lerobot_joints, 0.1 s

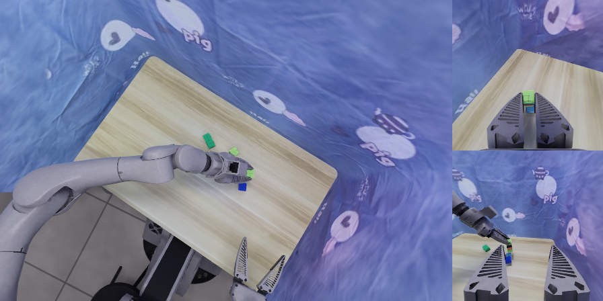R joints -144 4 8 -167 6 -23 6, 359 -248 254, 94 2 -34, 1 -100 -2, 119. L joints 6 30 74 -91 -48 50 -26, 559 -118 127, 17 -60 -78, -96 -28 1, 30. Camera 498 -51 1012, 11 5 -99, 43 -90 0
{"right_j1.pos": -143.5, "right_j2.pos": 3.7, "right_j3.pos": 7.6, "right_j4.pos": -167.3, "right_j5.pos": 5.5, "right_j6.pos": -23.5, "right_j7.pos": 6.2, "right_grip.pos": 99, "left_j1.pos": 6.2, "left_j2.pos": 30.1, "left_j3.pos": 74.2, "left_j4.pos": -90.7, "left_j5.pos": -47.8, "left_j6.pos": 50.1, "left_j7.pos": -26.1, "left_grip.pos": 25}

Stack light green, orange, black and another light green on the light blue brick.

{"right_j1.pos": -143.5, "right_j2.pos": 3.7, "right_j3.pos": 7.6, "right_j4.pos": -167.3, "right_j5.pos": 5.5, "right_j6.pos": -23.5, "right_j7.pos": 6.2, "right_grip.pos": 99, "left_j1.pos": 6.6, "left_j2.pos": 29.9, "left_j3.pos": 74.7, "left_j4.pos": -90.2, "left_j5.pos": -47.2, "left_j6.pos": 49.0, "left_j7.pos": -26.3, "left_grip.pos": 20}
